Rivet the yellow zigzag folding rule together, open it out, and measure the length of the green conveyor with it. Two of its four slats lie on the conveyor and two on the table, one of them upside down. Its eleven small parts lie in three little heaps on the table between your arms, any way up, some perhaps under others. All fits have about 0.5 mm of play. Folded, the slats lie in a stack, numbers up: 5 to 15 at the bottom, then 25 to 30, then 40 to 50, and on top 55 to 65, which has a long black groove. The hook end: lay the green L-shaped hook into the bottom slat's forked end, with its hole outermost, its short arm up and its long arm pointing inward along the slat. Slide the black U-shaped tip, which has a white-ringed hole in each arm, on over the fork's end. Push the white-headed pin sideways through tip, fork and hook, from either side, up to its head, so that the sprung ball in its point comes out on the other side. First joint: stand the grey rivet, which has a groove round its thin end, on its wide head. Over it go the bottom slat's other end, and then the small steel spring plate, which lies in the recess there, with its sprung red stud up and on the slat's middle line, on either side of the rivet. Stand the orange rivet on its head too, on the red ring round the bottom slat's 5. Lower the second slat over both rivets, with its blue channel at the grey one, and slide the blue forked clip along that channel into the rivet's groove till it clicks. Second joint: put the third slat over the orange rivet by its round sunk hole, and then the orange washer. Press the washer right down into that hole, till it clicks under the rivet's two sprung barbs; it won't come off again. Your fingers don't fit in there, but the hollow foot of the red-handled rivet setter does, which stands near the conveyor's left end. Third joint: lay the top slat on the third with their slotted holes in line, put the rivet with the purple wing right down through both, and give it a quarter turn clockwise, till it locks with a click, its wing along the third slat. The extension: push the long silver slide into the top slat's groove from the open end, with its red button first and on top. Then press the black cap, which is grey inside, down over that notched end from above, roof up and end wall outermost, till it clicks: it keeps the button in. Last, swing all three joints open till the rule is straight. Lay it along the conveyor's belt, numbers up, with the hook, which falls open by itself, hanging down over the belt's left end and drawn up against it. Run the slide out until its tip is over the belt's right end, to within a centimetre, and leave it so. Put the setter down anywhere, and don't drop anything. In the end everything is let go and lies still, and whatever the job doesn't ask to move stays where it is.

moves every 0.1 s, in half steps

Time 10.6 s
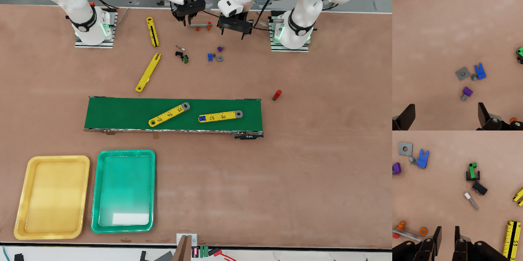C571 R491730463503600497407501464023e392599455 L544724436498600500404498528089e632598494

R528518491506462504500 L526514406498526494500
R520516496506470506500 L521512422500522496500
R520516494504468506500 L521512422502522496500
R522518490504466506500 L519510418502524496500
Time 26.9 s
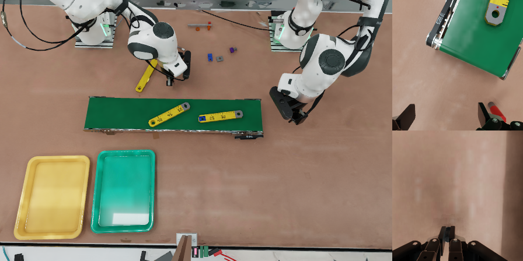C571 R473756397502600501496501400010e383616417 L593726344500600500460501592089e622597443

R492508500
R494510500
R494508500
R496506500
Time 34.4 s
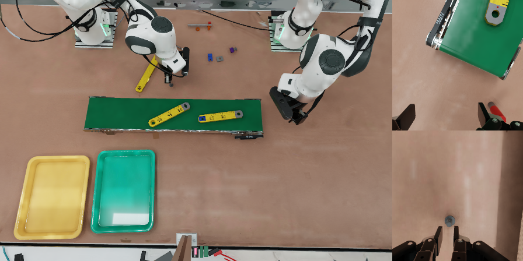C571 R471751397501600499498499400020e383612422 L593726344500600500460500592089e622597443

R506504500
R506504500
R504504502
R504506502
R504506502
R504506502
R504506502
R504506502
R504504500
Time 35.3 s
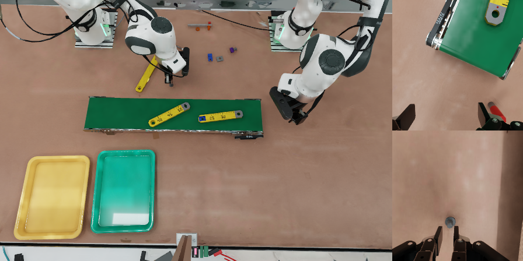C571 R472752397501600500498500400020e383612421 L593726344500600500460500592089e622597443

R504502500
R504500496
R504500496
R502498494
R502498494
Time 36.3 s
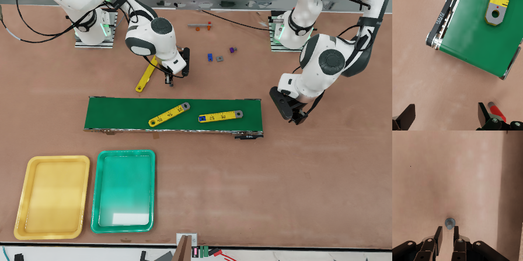C571 R472752397502600500498500400020e383612421 L593726344500600500460500592089e622597443

R492494502504516500540
R482486504508530498540
R474484506512544498538
R466482507512552498525
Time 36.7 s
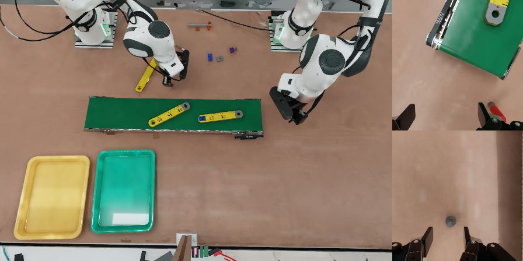C571 R471751397503600505486506401054e381612421 L593726344500600500460500592089e622597443

R460482513512556500513
R456484517510556500500
R452484519510556502500
R450484519508558506500
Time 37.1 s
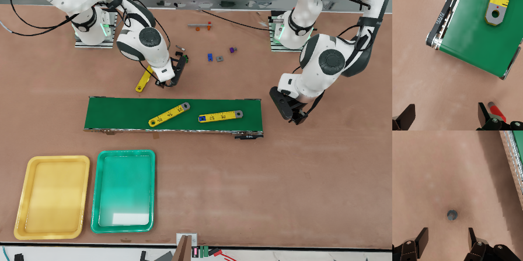C571 R468750398508599514461516409060e377612420 L593726344500600500460500592089e622597443

R446482517508558508500
R446482515506556510500
R446482515506556510500
R444484513506556512500
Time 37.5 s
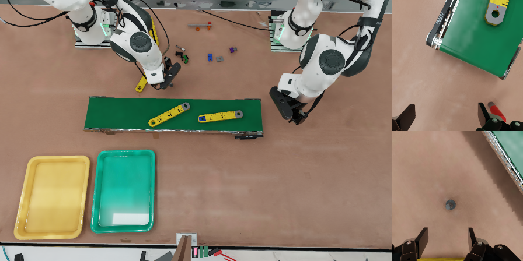C571 R463748399511597521439523424060e374610422 L593726344500600500460500592089e622597443

R444486513508556514500
R444486513508556514500
R442488515508556516500
R442488515510554518500
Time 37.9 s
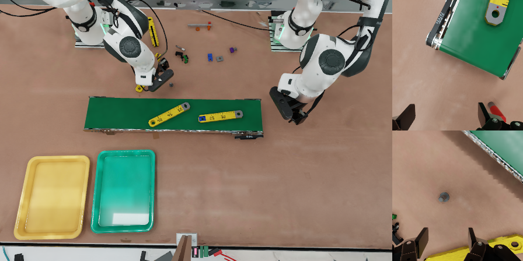C571 R459747401515595526421528445060e371608425 L593726344500600500460500592089e622597443

R440488515510554520500
R440488515512554522500
R440490517512554522500
R440490517512552524500
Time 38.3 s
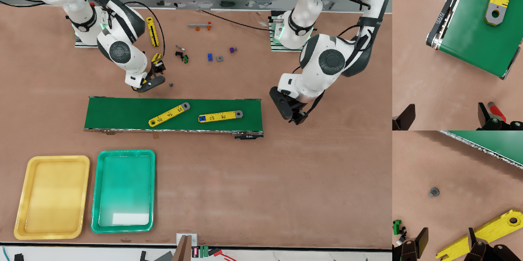C571 R455745402518593532409528469060e369606428 L593726344500600500460500592089e622597443

R438492517512552526500
R438492517514552526500
R440492517515552528500
R440492517517550528500
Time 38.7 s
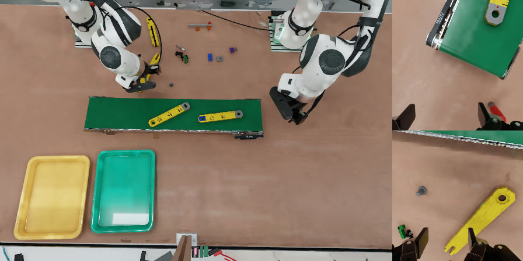C571 R450744403520590537403524495060e368604431 L593726344500600500460500592089e622597443

R440492517517550528500
R442494517517550528500
R442498515515548530500
R442502517515546530500
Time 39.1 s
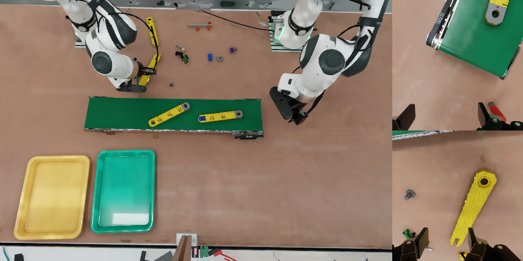C571 R446743404523588543403516519060e367603433 L593726344500600500460500592089e622597443

R446508517515542530500
R448514515515538528500
R456520513510528524500
R468522513504520518500
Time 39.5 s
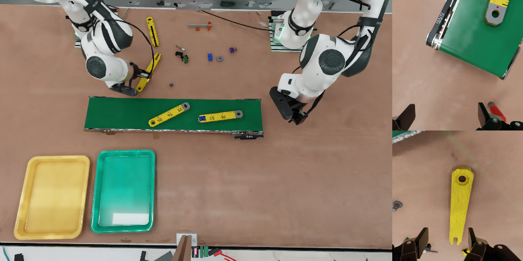C571 R441744405522586545406506535060e367603433 L593726344500600500460500592089e622597443

R478524516502512514500
R486526516502508512500
R490524514500508510500
R492526512500506510500
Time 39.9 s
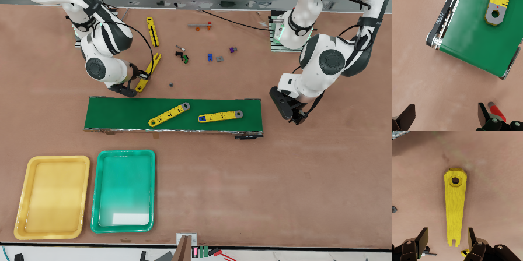C571 R440746405522586546407504537060e367603432 L593726344500600500460500592089e622597443

R492528510498506508500
R490526510498504508500
R490522510498504510500
R488518510498502510500
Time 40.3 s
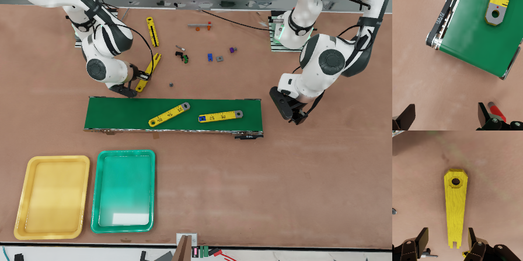C571 R440747406523586546408504538060e367604430 L593726344500600500460500592089e622597443

R488516508498502510500
R488514506498502510500
R488514506498502510500
R490512506498502508500
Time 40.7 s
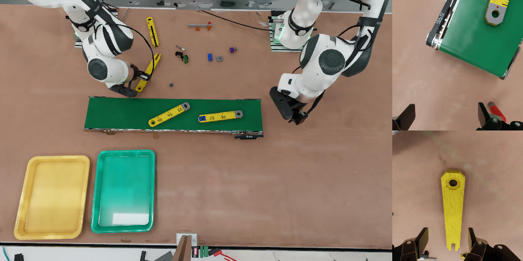C571 R440748406520587546408502538060e367604430 L593726344500600500460500592089e622597443

R492508506
R494504504
R496502500
hold
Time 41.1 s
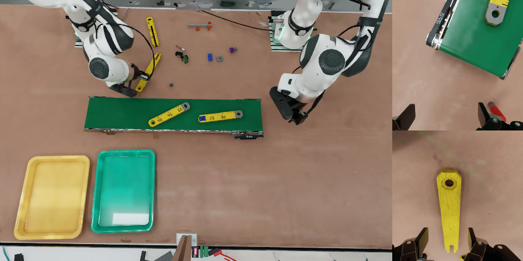C571 R439749407519587545408500539060e367605430 L593726344500600500460500592089e622597443

hold
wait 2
R500514500
R500528500
R502528502
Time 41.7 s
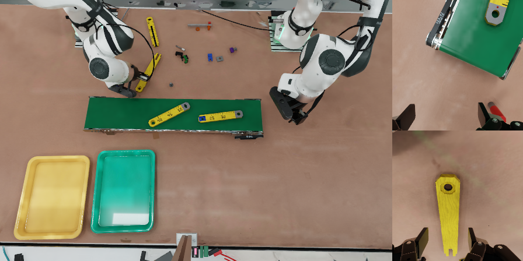C571 R438751406518588544408500539060e367605429 L593726344500600500460500592089e622597443

R506532506
R506532506
R506524504
R506522502
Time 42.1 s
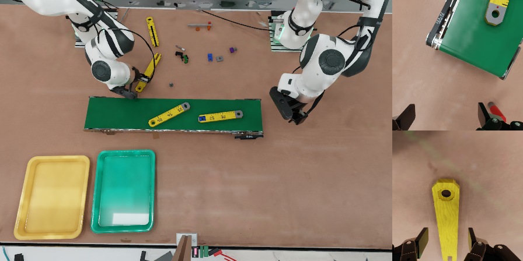C571 R438755407518588544408500539060e367607425 L593726344500600500460500592089e622597443

R506520500
R506520500
R506516498
R508514498
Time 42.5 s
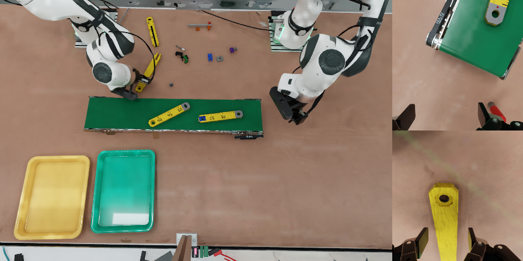C571 R438758407518588545408500539060e367609423 L593726344500600500460500592089e622597443

R508514498
R508510496
R508508496
R508504496
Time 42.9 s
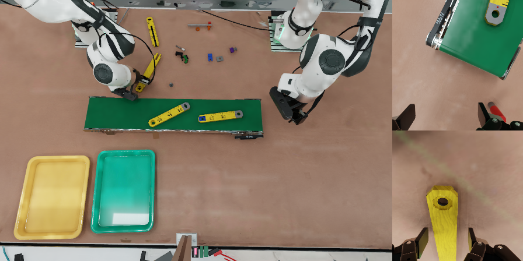C571 R438760407518588545408500539060e367610421 L593726344500600500460500592089e622597443

R508502496
R508502494
R508500494
R508500494
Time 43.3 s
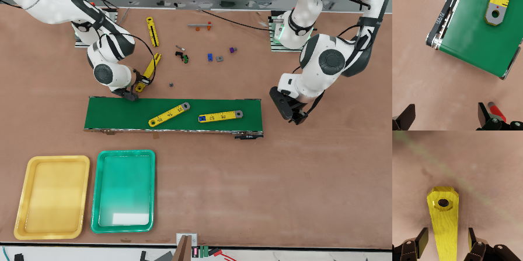C571 R438760407519588545408500539060e367611421 L593726344500600500460500592089e622597443

R506500496
hold
hold
hold
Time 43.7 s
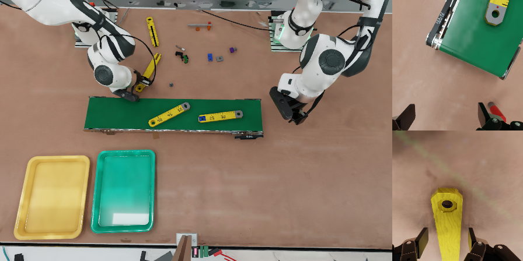C571 R439760407519587545408500539060e366611420 L593726344500600500460500592089e622597443

hold
hold
hold
R498498502500500500460
R498498502500500500460
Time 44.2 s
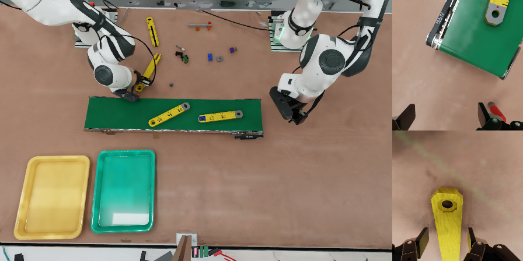C571 R439760407520587545408500539059e366611420 L593726344500600500460500592089e622597443

R498498502500500500460
R498498502500500500460
R498496500500500500466
R498496500500500500466
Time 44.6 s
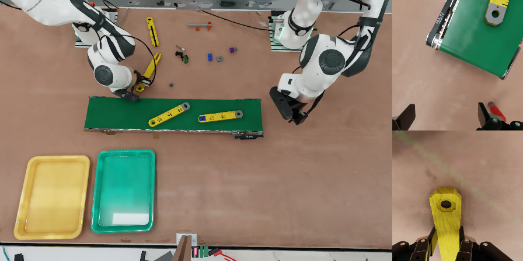C571 R439760407519587545408500539034e366611420 L593726344500600500460500592089e622597443

R498496500500500500466
R498496500
R498496500
R498496500
R498496500
R498496500
R498496500
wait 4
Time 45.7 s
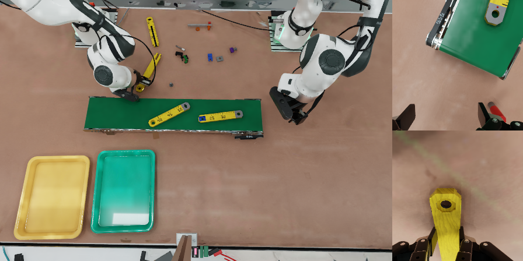C571 R439760407520587545408500539034e366611420 L593726344500600500460500592089e622597443

hold
hold
R498482500 L486486510500484508471
R498464500 L470472519502470514471
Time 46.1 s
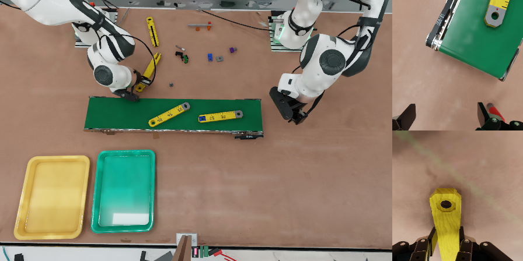C571 R439759407520587546408500539034e366611421 L592726345498600500458499591080e622597443

R500436500498498498490 L462466527502460518472
R504416498496496494490 L461460533502454518488
R500424496494494494490 L469464535502462514500
R498422496490492494490 L475466536502464512500
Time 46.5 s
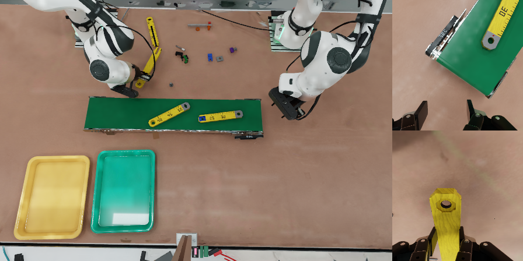C571 R441748406522586546408503538034e367605429 L585722346488599501442492581060e622596445

R498420498490490492490 L479470540502466510500
R500414500490488490490 L479474544502464512500
R494436496490490494490 L485478542502472508500
R492434492486490494490 L485478542502472508500
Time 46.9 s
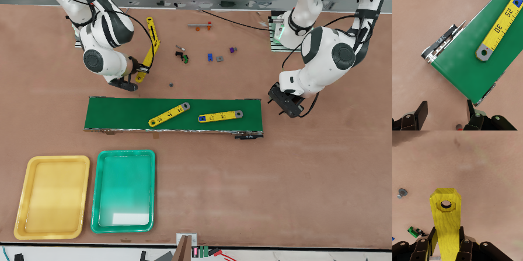C571 R443736408524585546406508534034e373599444 L581720348482598501432486572060e622596448

R498426488486490492490 L483476542504470508500
R504412486486490490490 L479476544504466510500
R502426480484492494490 L487478542504472508500
R506420476482490492490 L487478542504472508500
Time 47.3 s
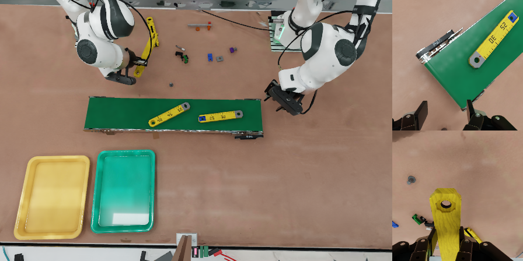C571 R443726408525586545405512530034e384596462 L577718350476597502425480563060e622595450

R512412480484490490490 L485478542506468508500
R518398482486488486490 L481476544506466510500
R518414480488492486490 L487480542506472508500
R520412480486492484490 L487480542506472508500
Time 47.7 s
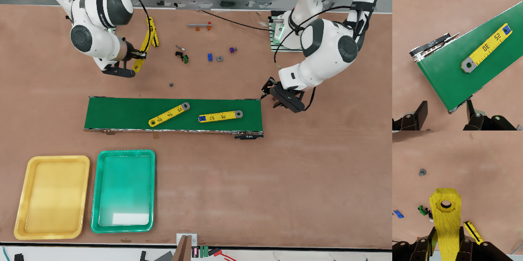C571 R444715407525587543404515525034e390597474 L574716353470595502419473552060e623595453

R520408484486490482490 L487478544508470508500
R522396486486490480490 L483476544510466510500
R518416486488492484490 L489480540506472508500
R526424484484488480490 L483478544510468510500
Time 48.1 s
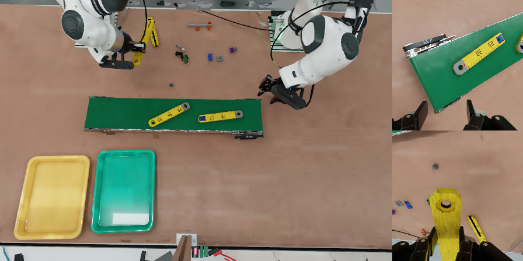C571 R446704407528587540404521520034e391598481 L570714355464593502415466540060e623594455

R534432483482482474490 L475474550512460514500
R542442483477474466490 L469470555518454516500
R546450483473472462490 L467468557520450518500
R548462481471470461490 L467468559522450518500
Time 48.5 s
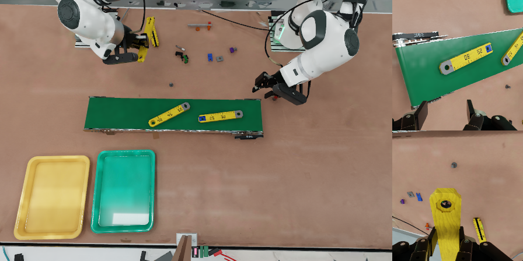C571 R451697406534586537406535505034e391599485 L563710359454589502413454518060e623594458

R548474479469470461490 L467468559524450518500
R548484477465470461490 L469470559526452518500
R546490477465472461490 L469470559526452518500
R542494479463472461490 L469472557528452517500
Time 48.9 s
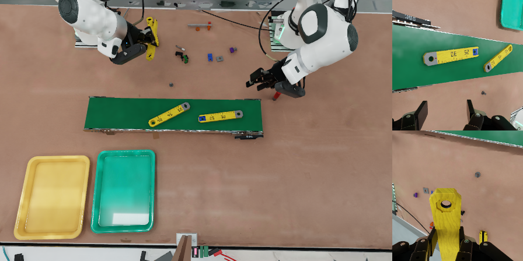C571 R458696405542585532414548487034e390599487 L557706363445583503417445496060e624593462

R542496479463472463490 L469472557530454517500
R540494477461472465490 L471472557532454517500
R542494477461474465490 L471472557532456517500
R542492477461474465490 L473474556534456515500
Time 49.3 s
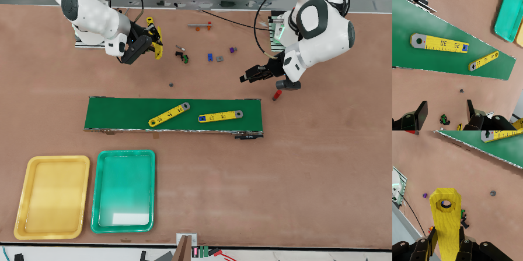C571 R466696403553581525428558462034e388599488 L548702369434575503429438467060e625593466

R542494479461474465490 L473474556536458515500
R542494479461474467490 L473474556536458515500
R542494477459474467490 L473474556538460517500
R544494477459476467490 L473476556540460517500
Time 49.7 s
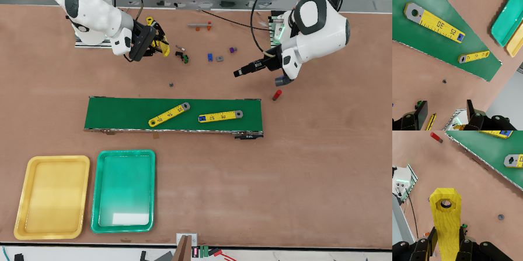C571 R472695402561577518445558441034e387599490 L541697374425566503444439443060e626593469

R544496477459476469490 L473476556540462517500
R544498477459476469490 L473478554542464515500
R546500477459476471490 L473478554542464515500
R548504477459476471490 L475478554544466515500
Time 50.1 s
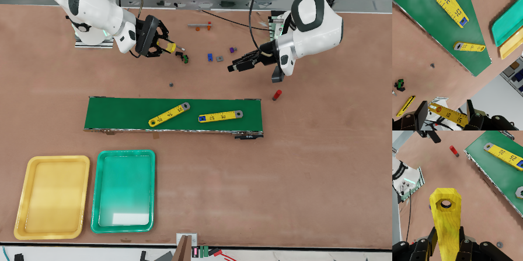C571 R479694400569571512462550422034e386598490 L533693379418557503461448424060e626593471

R550506477461478471490 L475478554544468517500
R550506477461478473490 L477478554546468517500
R548506475459480473490 L477480554546470517500
R548508475460480475490 L477482554548472515500
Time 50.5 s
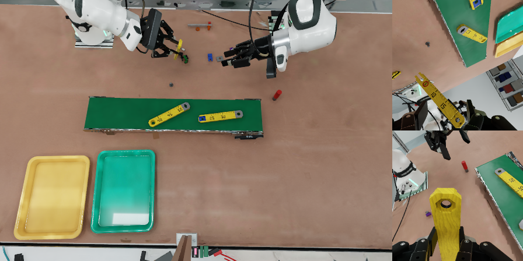C571 R486694399577564507479535409034e385598487 L526689384411546503478463410060e627593473

R550510475458482475490 L477482556548474515500
R550514475458482477490 L475482554550476515500
R552518475458482477490 L475484552548476515500
R546528473464486481490 L475490548544480511500
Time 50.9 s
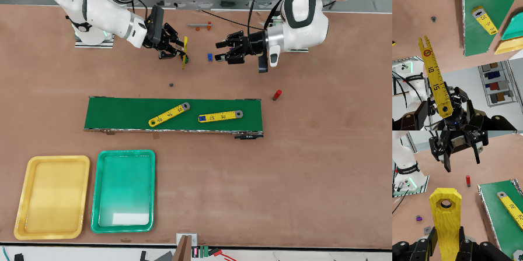C571 R492695398583556502493514401034e385597483 L518685389406535503491483402060e627593473

R542532473470490483490 L477496544536484509500
R534532473480494486490 L485502536530488505500
R528528473488498490490 L489510528522492502500
R521522472492500492490 L494518522516494498500
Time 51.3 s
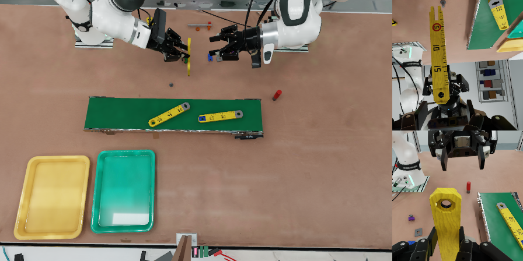C571 R495699398586552500498503400034e384596475 L514682392405530503495494400060e627593474

R517516472494502494490 L494522518512494496500
R516514474496502494490 L492526514510496496500
R514512474496504494490 L494528510508496494500
R512510476498504496490 L494532508508496494500
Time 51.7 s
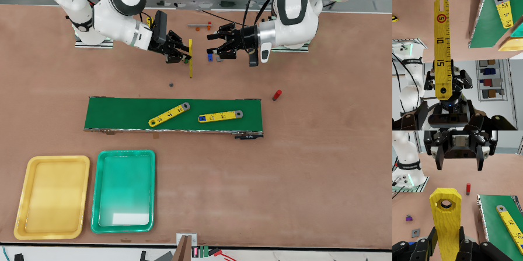C571 R497701397587550500500500400034e384596471 L511682394404528503496496400060e627593473

R508508476 L490532504508496494500
R508506476 L492532502506496492500
R508506476 L496530500504496492500
R506506476 L500528498504496492500
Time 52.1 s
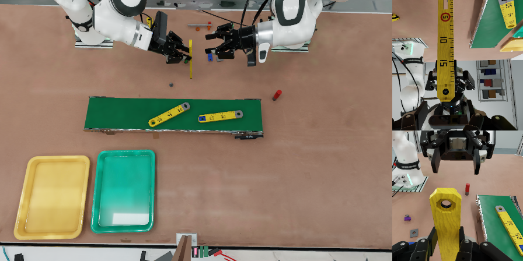C571 R497701396587550499500499400034e384596469 L510683395404528504495498400060e626593473

R506508480 L502526496504496492500
R506508488 L502526498504496492500
R504506494 L502526498504496492500
R502502498 L502522498504496494500
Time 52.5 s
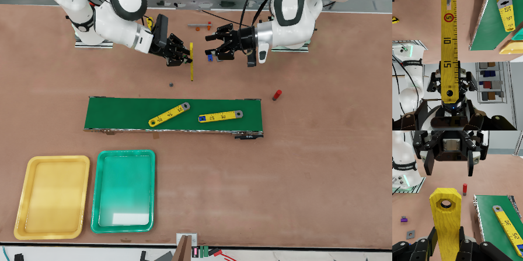C571 R498702394587549499498500400034e384596465 L510685395405530503496498400060e626593472

L502514500504496496500
L502506500
R496496502
R496496502
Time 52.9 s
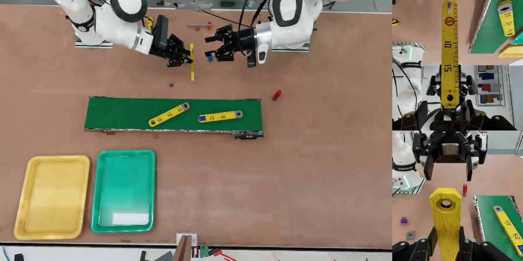C571 R498702394587549499498501400034e383596464 L510686395405531502498499400060e625593472

R496498502
R496498502
R496498502
R496498502
R496498502
R496498502
R496498504
R498498504
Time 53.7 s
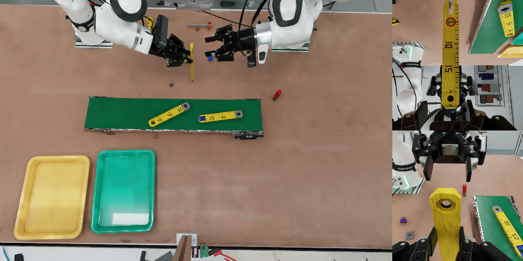C571 R498702394587549498498500400034e384596464 L510686394405531502498500400060e625593472

R496500504
R496502504
R496504502
R496504502
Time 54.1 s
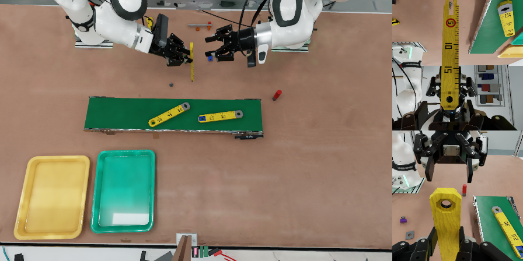C571 R498702394587549498498499400034e384596465 L510686394405531502498500400060e625593472

R498504502
hold
hold
hold
